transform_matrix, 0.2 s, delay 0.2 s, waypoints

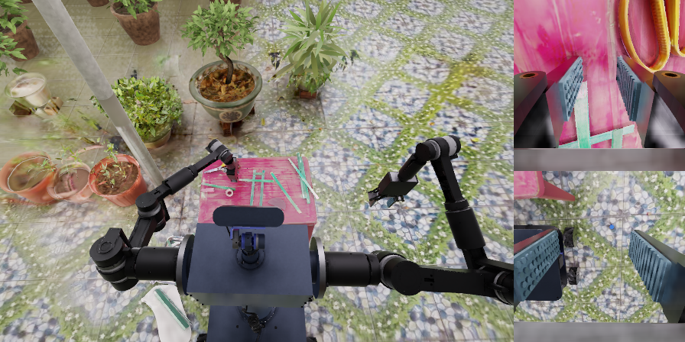R 301 -491 323, 1 3 -100, 0 -100 -3, 62. L 610 130 25, 33 -2 -95, 94 -5 33, 31. Camera -198 -40 1317, 54 4 -84, 3 -100 -2
right matrix: 1.000 0.003 0.006 0.301 0.003 -1.000 0.026 -0.491 0.006 -0.026 -1.000 0.323; gripper: 0.062
left matrix: 0.050 0.944 0.325 0.610 0.999 -0.048 -0.015 0.130 0.001 0.326 -0.946 0.025; gripper: 0.031

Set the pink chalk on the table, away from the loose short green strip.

right matrix: 1.000 0.003 0.007 0.301 0.003 -1.000 0.026 -0.491 0.007 -0.026 -1.000 0.323; gripper: 0.064
left matrix: 0.040 0.945 0.324 0.615 0.999 -0.039 -0.009 0.136 0.004 0.324 -0.946 0.023; gripper: 0.032
